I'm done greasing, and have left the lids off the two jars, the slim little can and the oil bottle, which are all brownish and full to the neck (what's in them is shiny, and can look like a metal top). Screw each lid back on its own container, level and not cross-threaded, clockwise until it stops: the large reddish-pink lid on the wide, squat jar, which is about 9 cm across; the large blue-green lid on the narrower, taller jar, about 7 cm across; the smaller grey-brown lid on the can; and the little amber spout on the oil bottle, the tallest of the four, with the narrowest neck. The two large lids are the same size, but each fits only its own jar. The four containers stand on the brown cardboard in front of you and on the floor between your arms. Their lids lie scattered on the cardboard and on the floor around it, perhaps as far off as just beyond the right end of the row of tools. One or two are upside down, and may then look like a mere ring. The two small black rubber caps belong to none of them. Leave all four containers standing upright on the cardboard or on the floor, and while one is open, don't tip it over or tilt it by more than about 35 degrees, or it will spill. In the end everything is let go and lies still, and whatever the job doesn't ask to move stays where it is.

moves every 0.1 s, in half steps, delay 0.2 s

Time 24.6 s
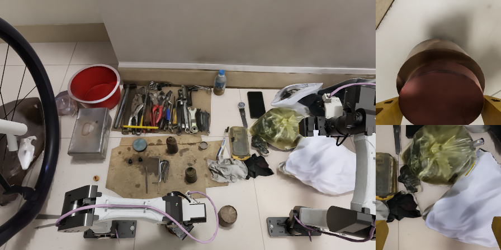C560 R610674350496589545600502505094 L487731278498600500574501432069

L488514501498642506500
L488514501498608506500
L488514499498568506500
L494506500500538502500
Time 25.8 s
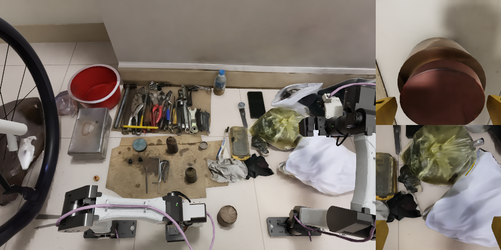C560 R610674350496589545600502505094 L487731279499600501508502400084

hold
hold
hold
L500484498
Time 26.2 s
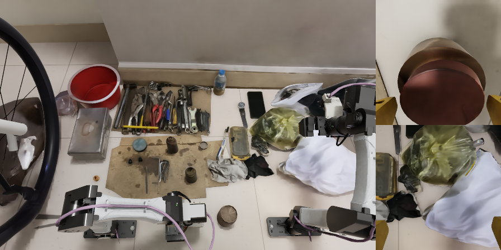C560 R610674350496589545600502505094 L487731279499600501506502400084

L500468498
L498450502500496498500
L494440504
L468446538500474502500
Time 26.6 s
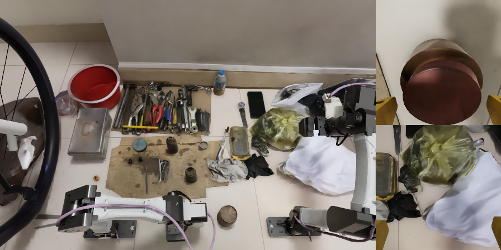C560 R610674350496589545600502505094 L488728279499600502506502400084

L446456573498452504500
L418474618498418506505
L404484639498396506505
L403498637498390506505
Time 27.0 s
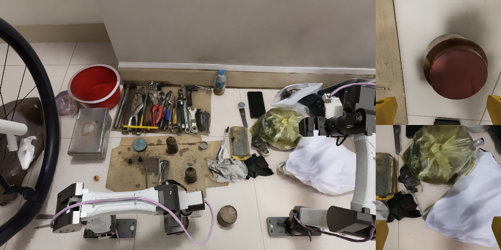C560 R610674350496589545600502505094 L485720287502600501521501402085

L403510625496390506500
L425516590496412506500
L442516567496430506500
L444518575496428504500
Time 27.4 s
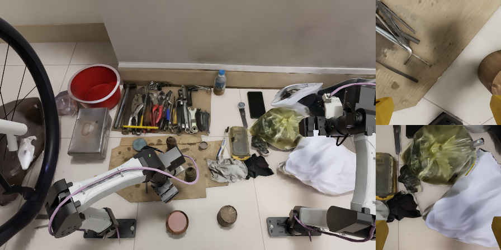C560 R610674350496589545600502505094 L471717311501600502571500429090

L437522601496414504500
L423522636498398502500
L422524652500394500500
L420534656502400500500
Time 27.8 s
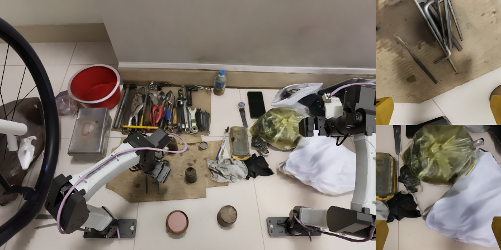C560 R610674350496589545600502505094 L462719322500600500590500457090

L420542656502406500500
L429550638502422500500
L437554623502436500500
L457548586502456502500
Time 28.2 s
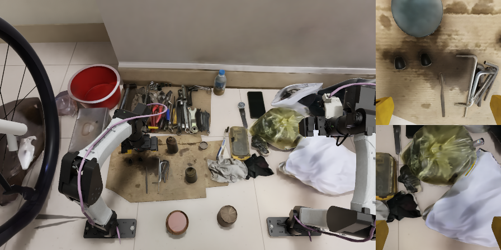C560 R610674350496589545600502505094 L447723350500600499599501515090

L473540559502470502500
L486526529500482502500
L493518516500488502500
L493514510500490502500
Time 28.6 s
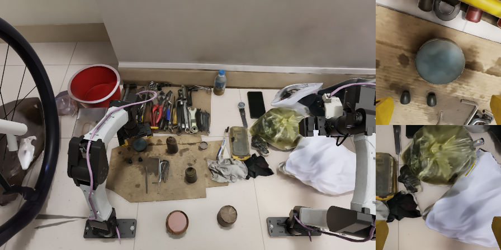C560 R610674350496589545600502505094 L441729363500600500593500536090

L494514508500492502500
L492514506500492502500
L492514506498494502500
L492514504498494502500
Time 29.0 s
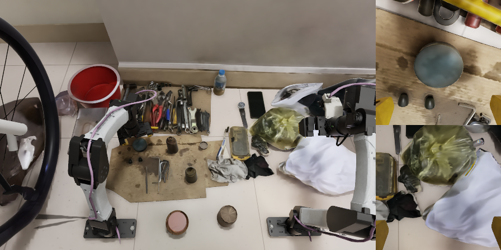C560 R610674350496589545600502505094 L441729364500600500593500538090

L494512502
L498504502
hold
hold
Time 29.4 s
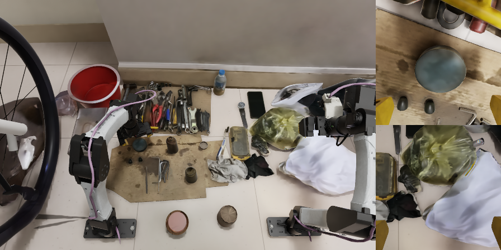C560 R610674350496589545600502505094 L440731365500600499592501540090

hold
L500516500
L500534500
L500552498
L498566494
L498562494
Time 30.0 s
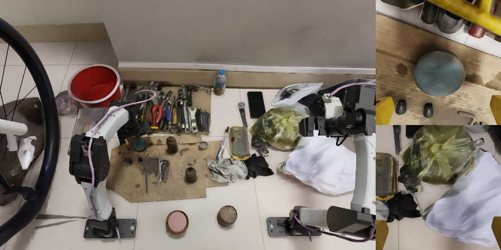C560 R610674350496589545600502505094 L440733366499600501591500541090

L500552498
L500538500
L500532498
L498528496
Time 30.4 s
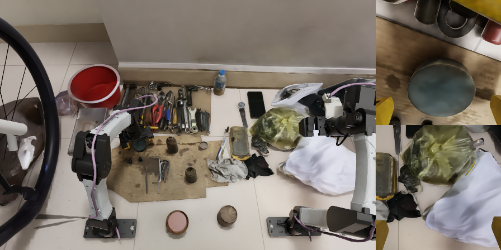C560 R610674350496589545600502505094 L440741365499600499591501541090

L498526492
L499520490
L499516490
L499512488
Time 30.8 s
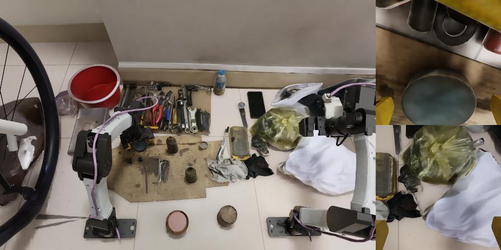C560 R610674350496589545600502505094 L440744366499600501591500541090

L499512488
L497512486
L497512486
L499510488
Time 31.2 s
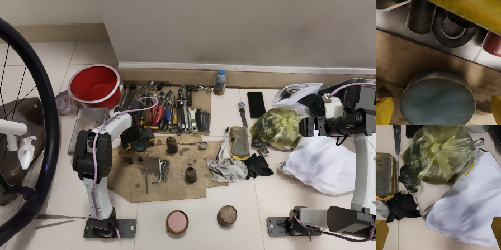C560 R610674350496589545600502505094 L440744366499600501591500541090

L498506494
hold
hold
hold
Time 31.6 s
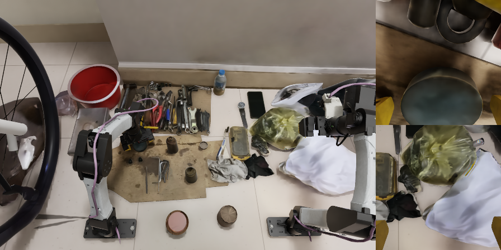C560 R610674350496589545600502505094 L440746365499600500591501541090

L500500498500500500460
L500500500500500500460
L500500500500500500460
L500498500500500500460
L500498500500500500460
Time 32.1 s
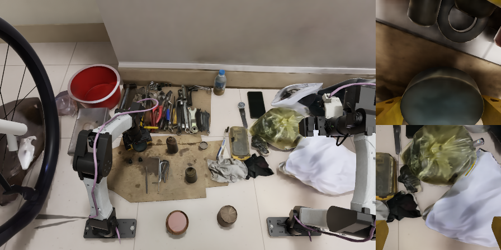C560 R610674350496589545600502505094 L439746365499600499591501541068

L500498500500500500460
L500478500
L500460500
L506412496500496500490
L512366497504492500490
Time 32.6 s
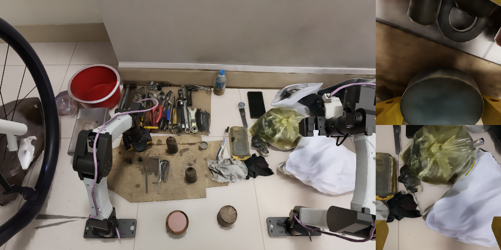C560 R610674350496589545600502505094 L439746364499600499591502541068

L537338476506490498490
L559326447506490498490
L591350409502494498490
L610378388
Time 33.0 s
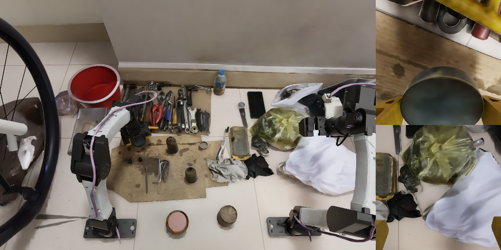C560 R610674350496589545600502505094 L441731365499600500590501544068

L617412374498496498490
L619430374500494498490
L617446378502492496490
L611460380500490496490
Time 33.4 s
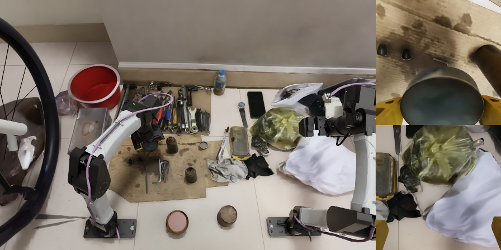C560 R610674350496589545600502505094 L461714350499600501592500540068

L585474402500488496490
L562480425500486496490
L556480433500486496490
L560480431500488494490
